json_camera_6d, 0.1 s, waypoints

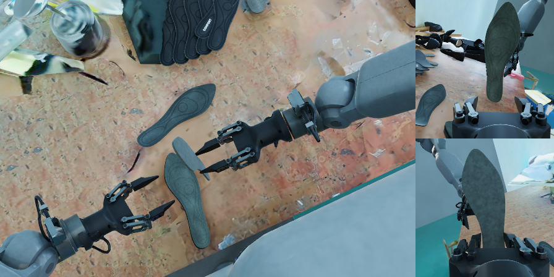R -12 49 964, -90 41 11, -31 -82 49, 43. L -94 108 966, 85 -43 32, 53 69 -48, 69. Camera 1130, 0 -23 -97
{"right": {"position": [-0.012, 0.049, 0.964], "rotation": [-0.291, -0.404, -0.867, -0.313, -0.816, 0.486], "gripper": 0.043}, "left": {"position": [-0.094, 0.108, 0.966], "rotation": [0.012, -0.577, -0.817, 0.534, 0.695, -0.483], "gripper": 0.069}}

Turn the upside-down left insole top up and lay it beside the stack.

{"right": {"position": [-0.018, 0.050, 0.963], "rotation": [-0.224, -0.424, -0.877, -0.338, -0.810, 0.479], "gripper": 0.020}, "left": {"position": [-0.090, 0.100, 0.972], "rotation": [-0.007, -0.517, -0.856, 0.488, 0.745, -0.454], "gripper": 0.070}}
